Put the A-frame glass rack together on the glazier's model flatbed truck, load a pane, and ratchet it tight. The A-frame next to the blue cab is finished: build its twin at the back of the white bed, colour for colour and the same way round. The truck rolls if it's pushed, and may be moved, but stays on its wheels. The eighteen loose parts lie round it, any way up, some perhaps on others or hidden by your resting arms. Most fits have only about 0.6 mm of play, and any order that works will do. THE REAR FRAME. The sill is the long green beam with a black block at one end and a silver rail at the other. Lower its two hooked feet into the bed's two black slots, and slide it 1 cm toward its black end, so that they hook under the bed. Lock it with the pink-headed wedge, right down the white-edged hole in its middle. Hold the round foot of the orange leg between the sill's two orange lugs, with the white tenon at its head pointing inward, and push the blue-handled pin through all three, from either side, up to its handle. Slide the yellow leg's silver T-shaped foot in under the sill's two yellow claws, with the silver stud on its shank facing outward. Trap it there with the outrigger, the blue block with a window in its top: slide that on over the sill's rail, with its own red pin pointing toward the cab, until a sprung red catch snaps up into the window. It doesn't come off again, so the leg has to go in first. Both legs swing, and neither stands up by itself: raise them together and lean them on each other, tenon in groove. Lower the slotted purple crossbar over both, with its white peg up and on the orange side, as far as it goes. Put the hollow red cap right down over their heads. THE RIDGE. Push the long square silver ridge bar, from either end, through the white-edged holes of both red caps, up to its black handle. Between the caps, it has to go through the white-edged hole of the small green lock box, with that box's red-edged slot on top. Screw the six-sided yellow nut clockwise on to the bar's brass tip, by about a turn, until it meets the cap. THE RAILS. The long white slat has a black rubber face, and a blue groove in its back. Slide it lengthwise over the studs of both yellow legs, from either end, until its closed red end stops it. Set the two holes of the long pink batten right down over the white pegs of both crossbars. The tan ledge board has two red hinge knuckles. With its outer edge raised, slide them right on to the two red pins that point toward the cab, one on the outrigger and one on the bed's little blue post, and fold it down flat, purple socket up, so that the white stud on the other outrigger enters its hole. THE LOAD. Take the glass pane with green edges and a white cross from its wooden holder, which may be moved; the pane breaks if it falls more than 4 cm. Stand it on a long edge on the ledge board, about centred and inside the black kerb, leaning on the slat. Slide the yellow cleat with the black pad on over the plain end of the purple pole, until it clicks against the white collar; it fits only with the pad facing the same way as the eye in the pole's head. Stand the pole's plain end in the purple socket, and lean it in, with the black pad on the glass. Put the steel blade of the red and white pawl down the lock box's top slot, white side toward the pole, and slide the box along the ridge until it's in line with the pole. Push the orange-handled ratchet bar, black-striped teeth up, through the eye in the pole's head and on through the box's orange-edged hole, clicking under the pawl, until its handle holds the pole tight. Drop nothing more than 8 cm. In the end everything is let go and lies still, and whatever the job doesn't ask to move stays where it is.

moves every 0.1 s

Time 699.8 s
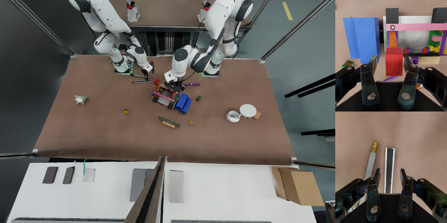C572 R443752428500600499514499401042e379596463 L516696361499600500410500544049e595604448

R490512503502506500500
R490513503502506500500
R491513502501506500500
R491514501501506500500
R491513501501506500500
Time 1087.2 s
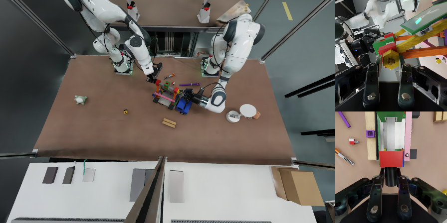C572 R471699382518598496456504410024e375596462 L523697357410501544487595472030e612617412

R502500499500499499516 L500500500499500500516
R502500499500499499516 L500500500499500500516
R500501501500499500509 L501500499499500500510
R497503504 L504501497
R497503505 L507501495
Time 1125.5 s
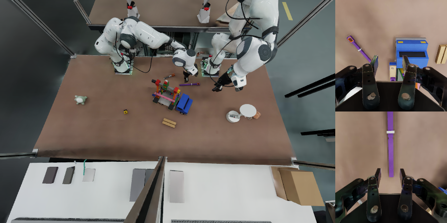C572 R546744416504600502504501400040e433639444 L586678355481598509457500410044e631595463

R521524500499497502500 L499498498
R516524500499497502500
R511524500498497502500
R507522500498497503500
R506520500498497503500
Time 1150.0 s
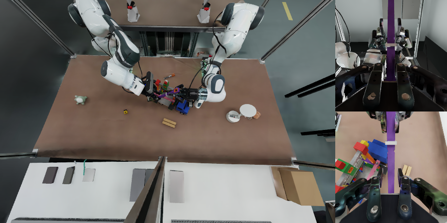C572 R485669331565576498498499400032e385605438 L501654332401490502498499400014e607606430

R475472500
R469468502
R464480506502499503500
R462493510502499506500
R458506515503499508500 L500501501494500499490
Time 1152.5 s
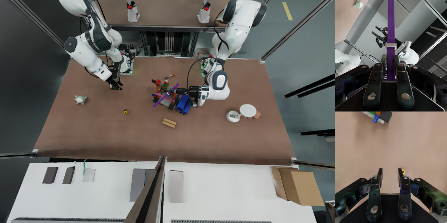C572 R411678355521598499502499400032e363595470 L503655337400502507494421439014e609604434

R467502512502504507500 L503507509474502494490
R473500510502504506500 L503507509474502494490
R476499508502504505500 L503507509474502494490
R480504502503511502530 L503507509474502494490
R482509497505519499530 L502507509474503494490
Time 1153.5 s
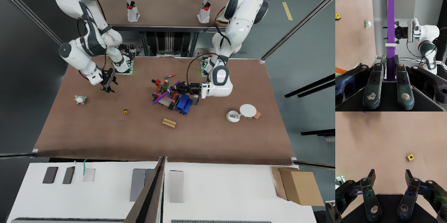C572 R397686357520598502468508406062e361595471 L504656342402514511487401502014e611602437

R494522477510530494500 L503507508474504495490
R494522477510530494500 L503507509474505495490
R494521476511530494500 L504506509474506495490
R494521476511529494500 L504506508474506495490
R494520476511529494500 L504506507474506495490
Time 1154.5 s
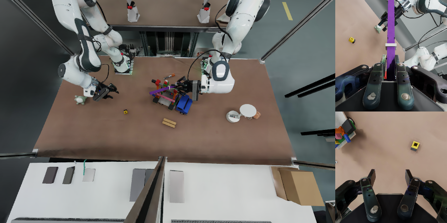C572 R390703351535594508420534450062e364596458 L506658346404525515490424565014e613600441

R495521472513528495500 L504505508474507496490
R495521473514528496500 L504505507474508496490
R495522473514528496500 L504505507474508496490
R495522473515527496500 L504505507475508497490
R495522473515527496500 L503505507475508497490
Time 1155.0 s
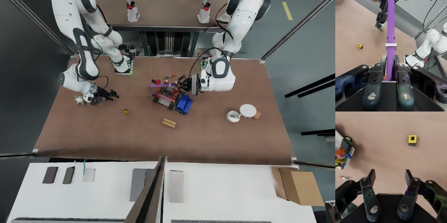C572 R388711348541591510411543483062e365598449 L506659349407531517498449586014e614599442

R495523474516527496500 L503505507475509497490
R495523475516527496500 L503505507475509497490
R496523476517526496500 L504505507475509497490
R496522477517526495500 L504505507475509497490
R497522477518525495500 L504504507475510497490
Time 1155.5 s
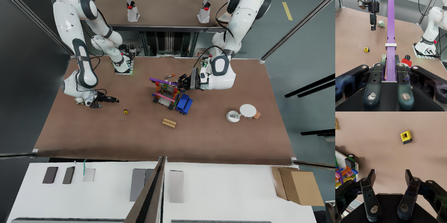C572 R386720345548587511413545519062e367601440 L507660351409537518511478597014e614599444

R496522477518525495500 L503504507475510498490
R496523477519525496500 L503504507475510498490
R496523477519524496500 L503505507475511498490
R496524477519524496500 L503505507476511498490
R496524477519524496500 L503504507476511498490
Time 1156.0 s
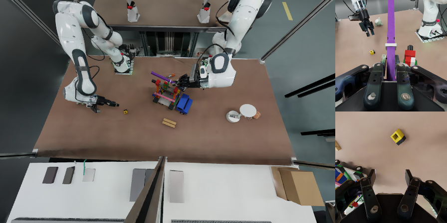C572 R384728343554583514423541549062e367605432 L508661354411542520524506597014e615598445

R496524477520524496500 L503504506476511498490
R496524477520523496500 L503504507476511498490
R496524477521523496500 L502503505483507498490
R496525477521523497500 L501502503489504498490
R496526477521522497500 L501502502494501498490
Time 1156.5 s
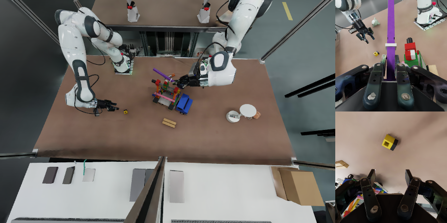C572 R382737340560578516444527578062e367613421 L509661355414546521537529588014e616598446

R497526477521522497500 L500503501496500497490
R498527478521522497500 L500503501497499497490
R498527478521522497500 L500502501498499497490
R499530479519518497500
R501531480515514497500
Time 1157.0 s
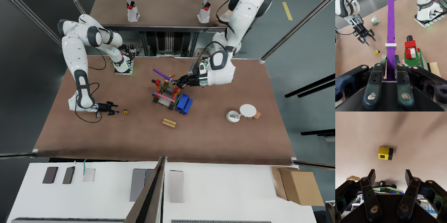C572 R381747338565574518465508593062e367620413 L509662356414548520537531587014e616598447

R502528481512511497500
R506524483508507498500
R509519485506505497500
R511514487504504497500
R512511487503503497500
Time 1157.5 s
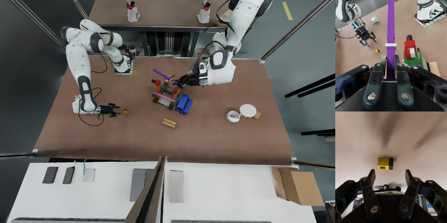C572 R382754337566572520470502595062e367626408 L509662356415548519537531588014e617597448

R510509487502503498500
R510509487502503498500
R510510487502503498500
R511513488502503499500
R511514488502503499500
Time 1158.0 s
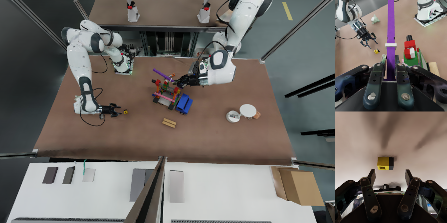C572 R384755337567571520470501595062e368627408 L509662356415548519537530588014e617597448

R509513488502503499500
R507510487501503499500
R506508487501503499500
R505507486501503499500
R505507487501503499500
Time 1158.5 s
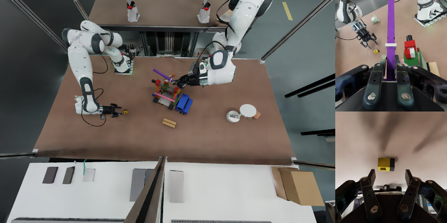C572 R385757337567571520471501596062e368628407 L509662356415548519537530588014e617597448

R504507488501503499500
R503506492
R501504495
R500501498
R500498500
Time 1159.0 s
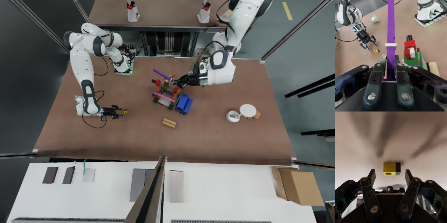C572 R386759334568571519473501596062e369630405 L509662356415548519537530588014e617597448

R500496501
R500495502
R500496503
R500496503
R500496502
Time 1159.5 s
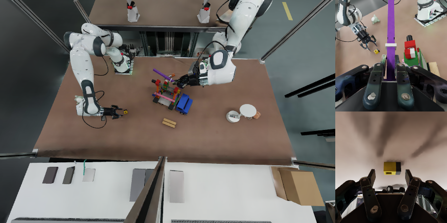C572 R386759334568571519473500596062e369631405 L509661356415548519537530588014e617597448

R499497502
R499497502
R499497501
R499497501
R499497501
R500497501
R500498502
R500499502
R500500502
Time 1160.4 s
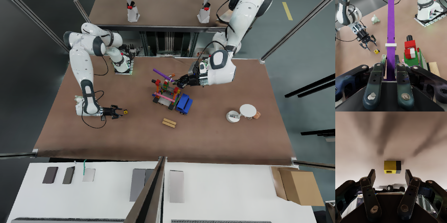C572 R386758334568570519473501596062e368630405 L509661356415548519537530588014e617597448

R500500503
R500500503
R500500502
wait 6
R504505501
R507509503
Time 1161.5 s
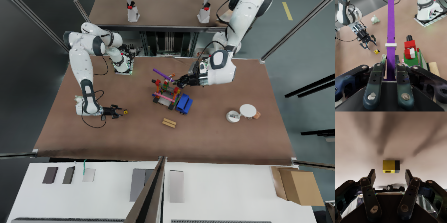C572 R386758334569570519473500596062e368630405 L509661356415548519537530588014e617597448

R510511503
R511512502
R510513501
R508513499
R507513499
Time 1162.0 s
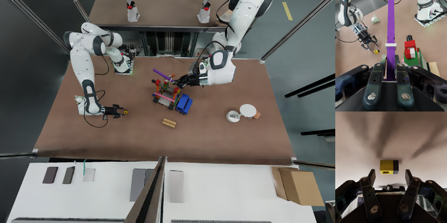C572 R389760336569569519474499596062e369630405 L509661356415548519537530588014e617597447

R507513498
R506513498
R506514498
R505513497
R504512497
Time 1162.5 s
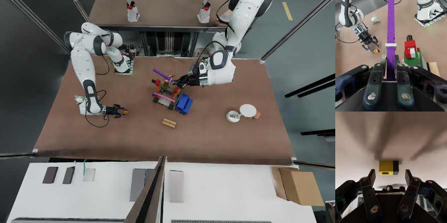C572 R390761337570569519474499597062e369630405 L509661356415548519537530588014e617597447

R503512497
R502511496
R502511496
R502511496
R502511497
R501509498
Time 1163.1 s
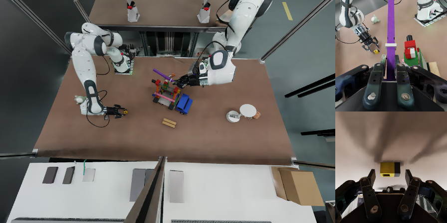C572 R391762336569570519474500596062e370630405 L509661356415548519537530588014e617597447

R500507498
R499503498
R499500497
R499498496
R499498496
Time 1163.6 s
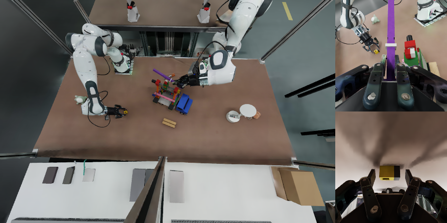C572 R391764336568571519473501596062e371631404 L509661356415548519537530588014e617597447

R499498497
R499499499
hold
hold
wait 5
R500499500501500500460
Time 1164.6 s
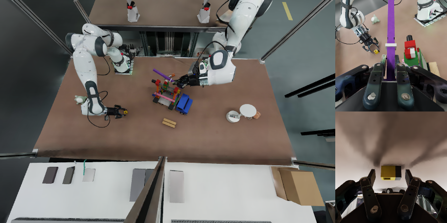C572 R391764336568571519473501596061e371631404 L509661356415548519537530588014e617597447

R500499500501500500460
R500499500501500500460
R500500500501500500460
R500500501501500501460
R500500501501500501460
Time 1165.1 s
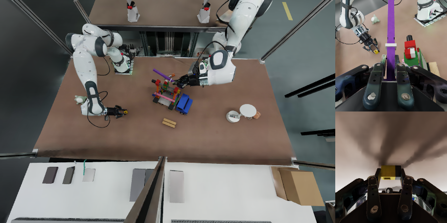C572 R391764336569570519473501596040e371632404 L509661356415548519537530588014e617597447

R500500501501500501460
hold
R500488501
R500476501
R505458505498497499490
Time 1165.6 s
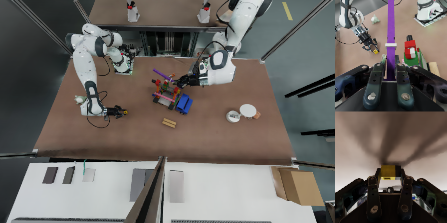C572 R391762335569570519473500596040e371631405 L509661356415548519537530588014e617597447

R511442510496494498490
R519431518491489495490
R526426526487485493490
R530428534484482491490
R531431539482480490490
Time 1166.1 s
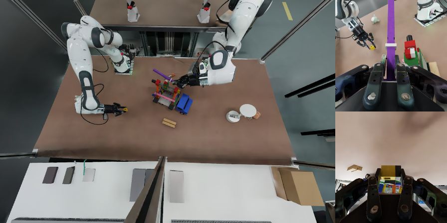C572 R399739336572566521461514591040e371620413 L509661356415548519537530588014e617597447

R532434541481480489490
R532436540481480489490
R533437540480481489490
R532437539480481489490
R532438540479481488490
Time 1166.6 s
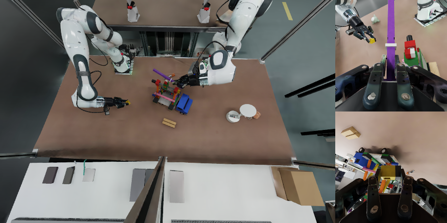C572 R412716344577560524446539574040e370609426 L509661356415548519537530588014e617597447

R532438539479482488490
R532439539479482488490
R533440539478483488490
R535442539478484487490
R537443539478484486490
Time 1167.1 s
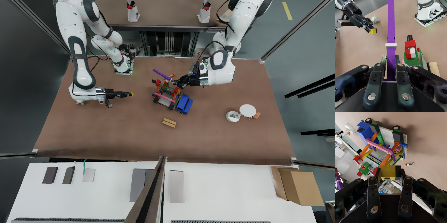C572 R424696352579555528440560552040e369602438 L509661356415548519537530588014e617597447

R540444540478485485490
R543445539478486484490
R544448539477487484490
R545449540477488484490
R544450540477488484490
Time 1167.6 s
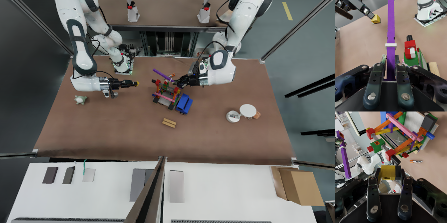C572 R441674363582547531446581520040e368597451 L509661356415548519537530588014e617597447

R544451540477489484490
R543452539477489484490
R543453537477490484490
R540460532479492486490
R538466527482495488490
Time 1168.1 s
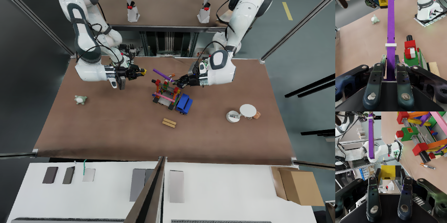C572 R458656374585540535461592492040e367595460 L509661356415548519537530588014e617597447

R531478519487498492490
R524488512491500495490
R517495506494501496490
R513497503495502497490
R510498501495502497490
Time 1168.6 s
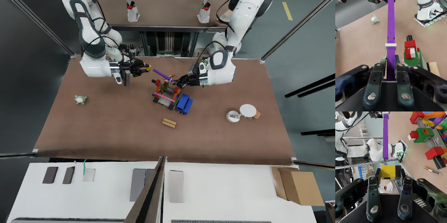C572 R466651377586538535464592486040e367595462 L509661356415548519537530588014e617597447

R510500500495502498490
R511500499495502498490
R513501497496502498490
R514501496496502498490
R512502496496501498490
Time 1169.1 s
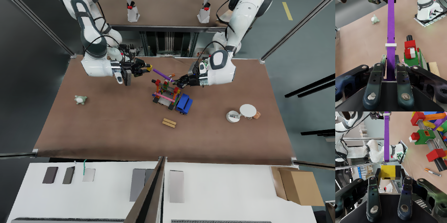C572 R468651377586538534464592485040e367595462 L509661356415548519537530588014e617597447

R510502496496501498490
R508502496496501498490
R508501496496501498490
R508501496496501498490
R508501496496501498490
R506501497497501498490
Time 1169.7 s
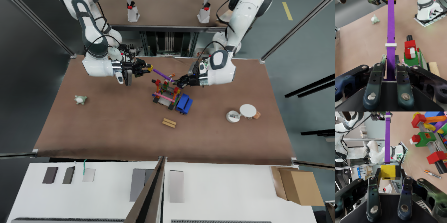C572 R469651376586538533465592484040e368595462 L509661356415548519537530588014e617597447

R504501498
hold
hold
hold
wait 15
R500499502500504502490
